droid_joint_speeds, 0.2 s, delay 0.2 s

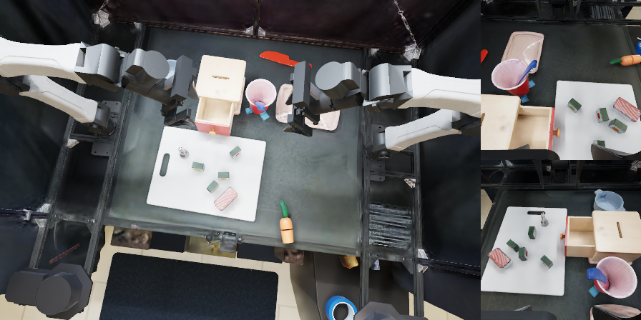R joints 1 72 76 -45 1 1, 0 -130 255, 1 75 -66, 100 -2 -1, 74. L joints 0 71 72 -41 1 0, -1 127 239, -1 -75 -66, -100 0 1, 74. Camera -294 -23 954, 23 1 -97, 9 -100 1

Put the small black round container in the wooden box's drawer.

[0.00, 0.00, 0.00, 0.00, 0.00, 0.00, 0.00, -0.29, 0.18, 0.10, -0.46, -0.15, -0.17, 0.28]
